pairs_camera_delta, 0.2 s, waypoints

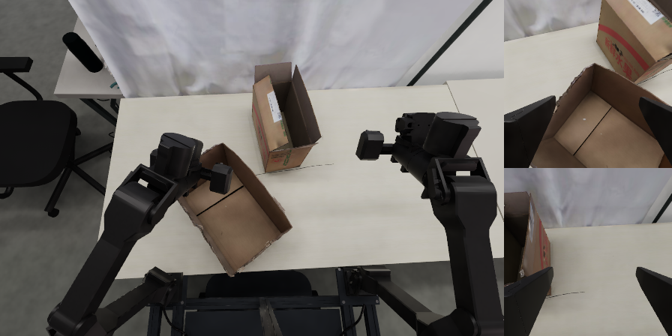R 327 -83 586, -1 -52 86, 100 1 2, 86. L -123 -15 605, 21 -32 92, 96 24 -13, 86. Camera 848, 0 -35 -94

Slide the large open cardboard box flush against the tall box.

R: position x=+0 y=+0 z=+0 | L: position x=+58 y=+48 z=+2 rotation rx=-4.2 ry=+1.2 rz=+9.2
